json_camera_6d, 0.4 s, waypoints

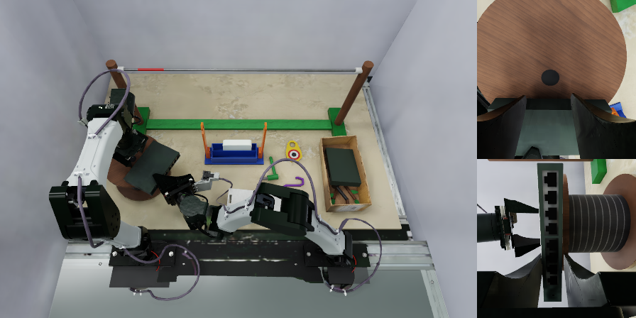R -244 58 895, -52 -75 41, 0 48 88, 25. L -330 -6 913, -31 31 90, 46 -78 43, 58. Camera 957, 1 -48 -88
{"right": {"position": [-0.244, 0.058, 0.895], "rotation": [0.852, -0.457, 0.257, -0.004, 0.484, 0.875], "gripper": 0.025}, "left": {"position": [-0.330, -0.006, 0.913], "rotation": [-0.831, -0.548, -0.095, 0.463, -0.777, 0.427], "gripper": 0.058}}

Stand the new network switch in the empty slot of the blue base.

{"right": {"position": [-0.243, 0.056, 0.889], "rotation": [0.843, -0.467, 0.267, -0.006, 0.487, 0.873], "gripper": 0.000}, "left": {"position": [-0.349, -0.031, 0.890], "rotation": [-0.826, -0.557, -0.084, 0.475, -0.769, 0.429], "gripper": 0.058}}
